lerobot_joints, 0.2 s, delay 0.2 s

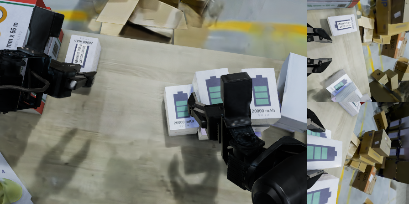R joints 3 -23 25 -127 -42 58 -33, 420 -84 170, 74 23 -63, 30 -95 0, 84. L joints -5 27 4 -119 73 89 25, 412 203 188, 46 -36 -82, -32 -92 23, 37. Camera 156 5 899, 29 5 -95, 17 -99 0
{"right_j1.pos": 3.1, "right_j2.pos": -23.1, "right_j3.pos": 25.0, "right_j4.pos": -127.4, "right_j5.pos": -42.1, "right_j6.pos": 57.6, "right_j7.pos": -33.4, "right_grip.pos": 79, "left_j1.pos": -5.4, "left_j2.pos": 27.4, "left_j3.pos": 4.0, "left_j4.pos": -118.9, "left_j5.pos": 72.6, "left_j6.pos": 89.3, "left_j7.pos": 25.5, "left_grip.pos": 35}

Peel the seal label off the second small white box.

{"right_j1.pos": 4.8, "right_j2.pos": -24.0, "right_j3.pos": 25.0, "right_j4.pos": -128.5, "right_j5.pos": -41.9, "right_j6.pos": 57.2, "right_j7.pos": -33.5, "right_grip.pos": 52, "left_j1.pos": -7.0, "left_j2.pos": 41.0, "left_j3.pos": 0.0, "left_j4.pos": -119.3, "left_j5.pos": 75.4, "left_j6.pos": 84.4, "left_j7.pos": 4.7, "left_grip.pos": 35}
